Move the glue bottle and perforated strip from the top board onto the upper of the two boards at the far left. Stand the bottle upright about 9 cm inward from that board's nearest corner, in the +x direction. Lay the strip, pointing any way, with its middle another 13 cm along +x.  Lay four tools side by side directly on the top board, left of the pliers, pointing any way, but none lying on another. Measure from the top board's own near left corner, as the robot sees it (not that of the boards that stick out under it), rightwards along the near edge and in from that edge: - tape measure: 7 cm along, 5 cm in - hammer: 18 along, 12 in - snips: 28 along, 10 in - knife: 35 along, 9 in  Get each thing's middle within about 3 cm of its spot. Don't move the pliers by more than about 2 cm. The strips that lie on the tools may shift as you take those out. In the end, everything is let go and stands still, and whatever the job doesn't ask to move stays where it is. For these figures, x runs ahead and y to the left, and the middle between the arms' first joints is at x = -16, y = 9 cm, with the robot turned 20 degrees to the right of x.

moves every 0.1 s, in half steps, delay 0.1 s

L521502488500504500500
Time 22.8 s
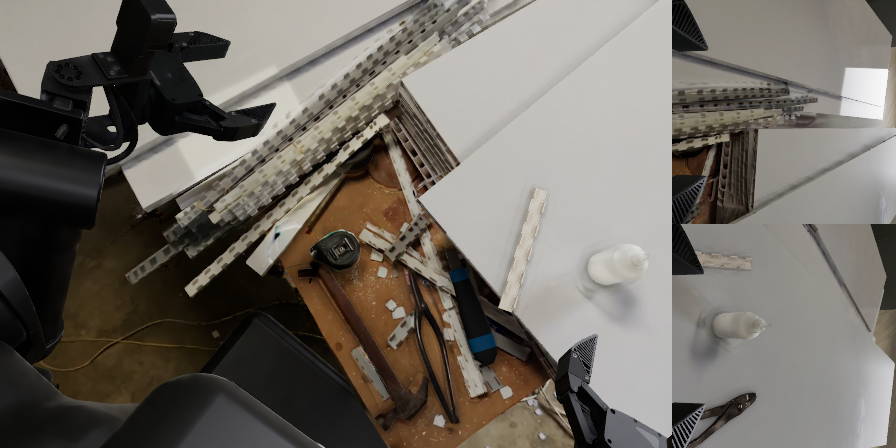C577 R586657251544558569586496448103e530642136 L478663338568559544557496418103e410650239

L544504475502508499500
L560506467502512499500
L562508463501512497500e489496502
L563508465501512497500e487496506
L559510463500512500500
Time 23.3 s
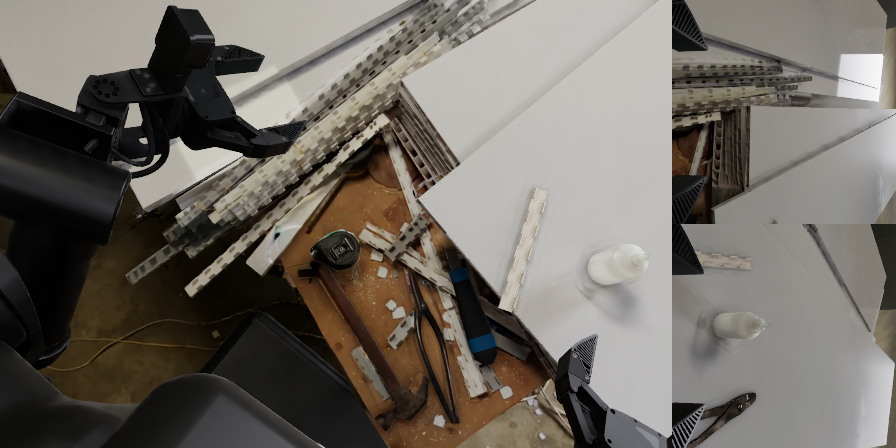C577 R586657251544558569586496448103e530642136 L489664332572557540551496414103e410650238

L564508462502514499495
L563506465502512499495
L564506466502512499494
L564506466501512497500e495502525
L564506466502512499500e493500529
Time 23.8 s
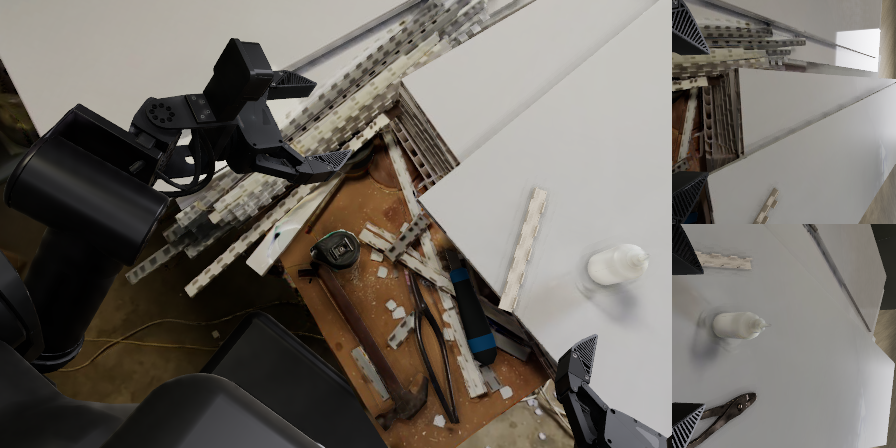C577 R586657251544558569586496448103e530642136 L505666323576556533542496409098e411651240

L560506467503512501500
L563504465502514499500
L564506466501512497500
L564504469501512497500
L564504466502512499500e512504533
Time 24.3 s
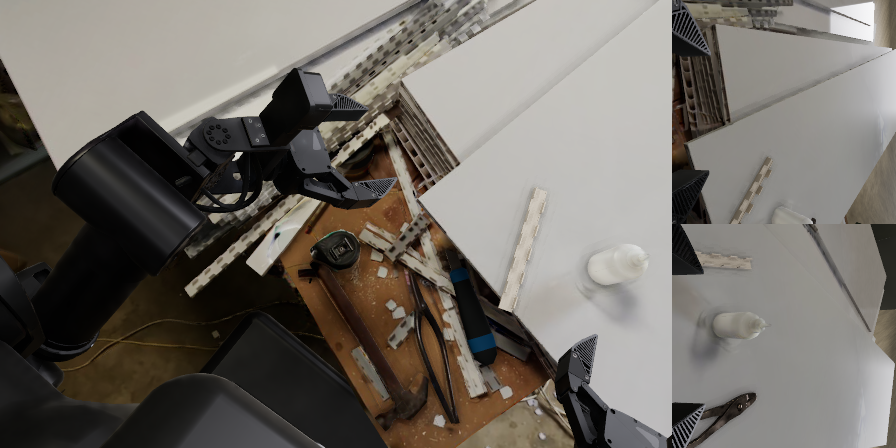C577 R586657251544558569586496448103e530642136 L520668314579555525533496406097e413652245

L565504468503512498494e510504537
L563506468503514498494
L563506468502512499494
L563504468502512499500
L564502466501512497500
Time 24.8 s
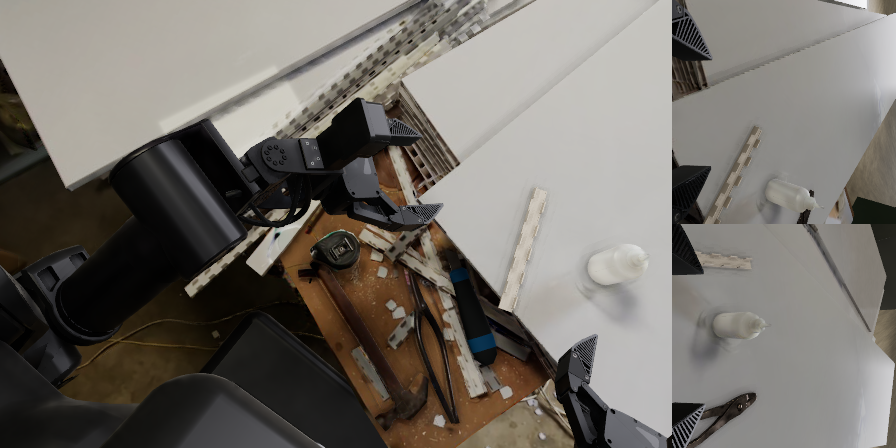C577 R586657251544558569586496448103e530642136 L535670306582554518523497403091e417653252

L565502468502512496500
L565502468503512498500e528502534
L564504466502512499500e528500539
L564504469503512498495
L564504469503512498495
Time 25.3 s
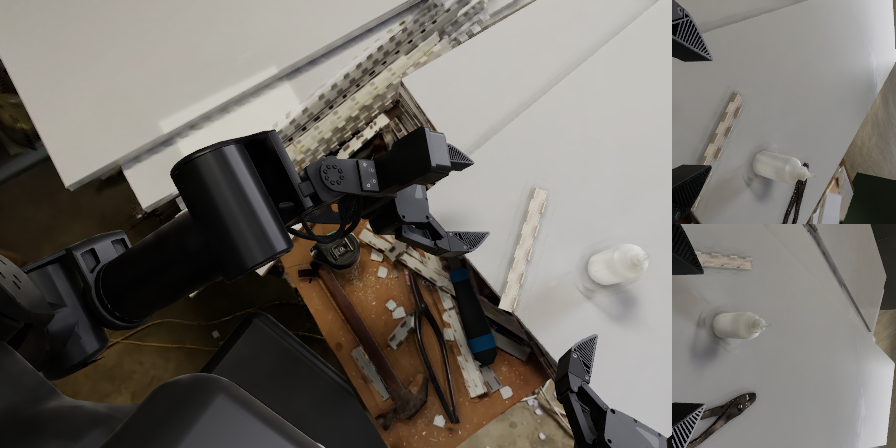C577 R586657251544558569586496448103e530642136 L551671297585553510513497401090e425654258

L564504466502512499495
L565500468502510499500
L565500468502510496500e538496532
L565500468502512496500e535494537
L536504485503508501500
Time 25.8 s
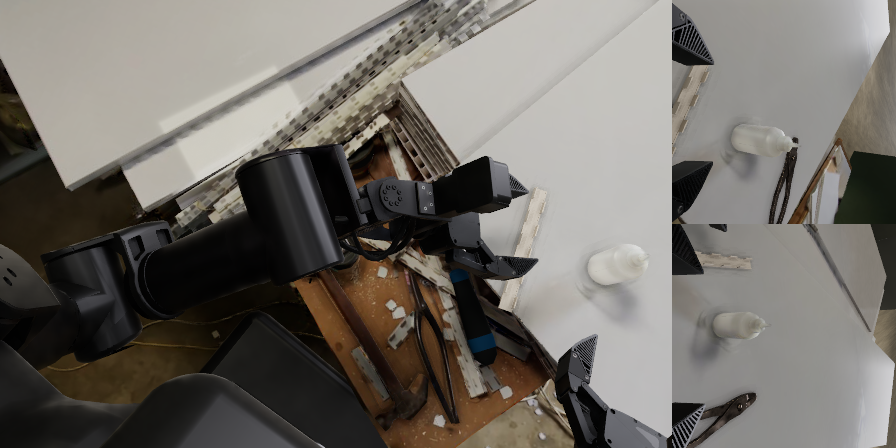C577 R586657251544558569586496448103e530642136 L566673288586551502503498400085e434654263

L533500488502506499500
L537500483502506499500
L539502479502508499500e524492525
L527498487e513492530
L518500495502504499495
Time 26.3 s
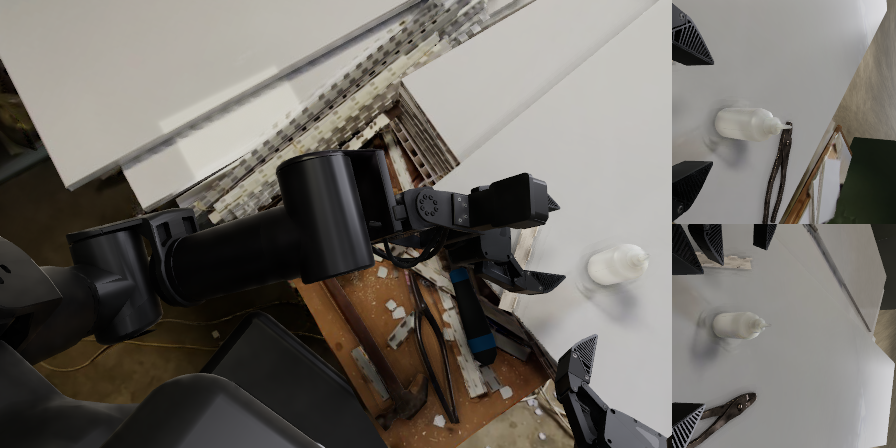C577 R586657251544558569586496448103e530642136 L575674284586551497497499400085e440653267

L518500495502504499495
L518502491
L516498492
L514498493e508492526
L514498496502502499500e505490533
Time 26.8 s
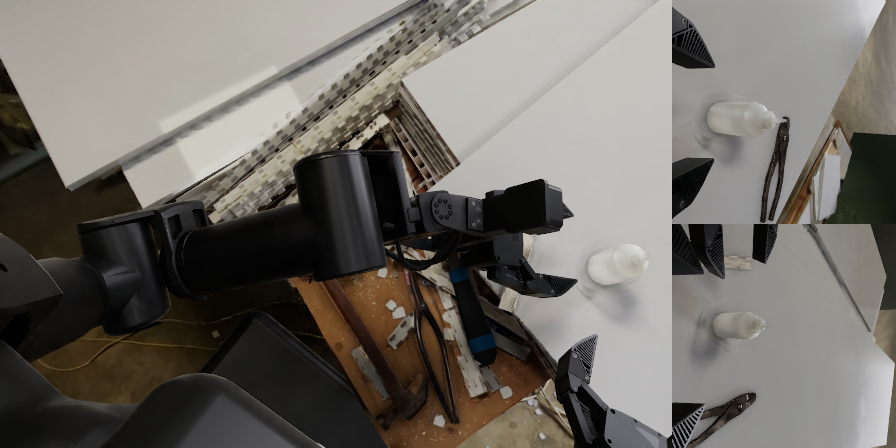C577 R586657251544558569586496448103e530642136 L579674281586550496496499400080e443652270

L510500501
L511502498500504500500
L509500496
L506498498
L503498498e501496512
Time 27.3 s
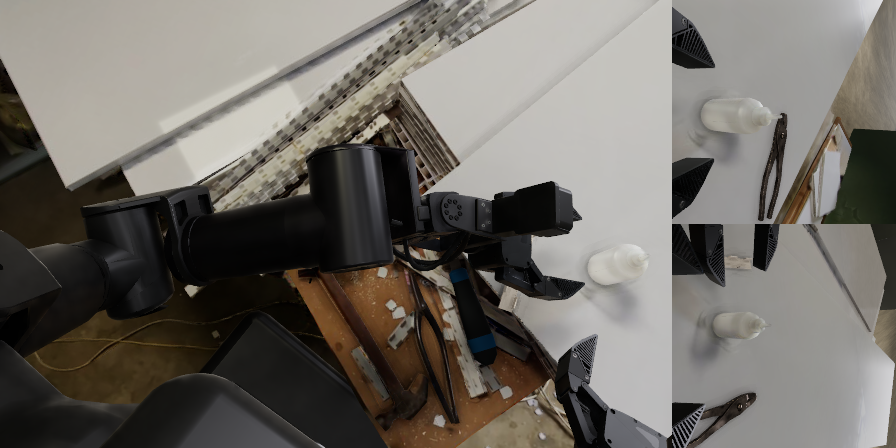C577 R586657251544558569586496448103e530642136 L581674281586550494493499400080e444651274

Le498496511
L501500504
hold
hold
hold
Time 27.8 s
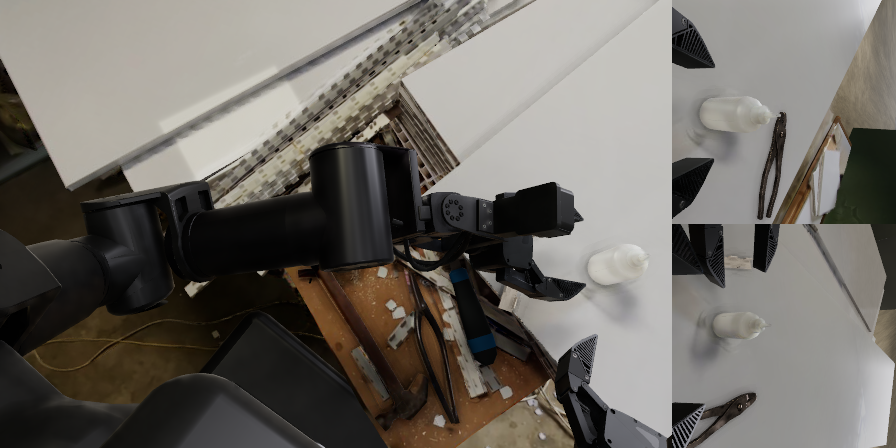C577 R586657251544558569586496448103e530642136 L581674281586550494493499400080e444650275

hold
hold
hold
L516510499
L532520498
L542522494
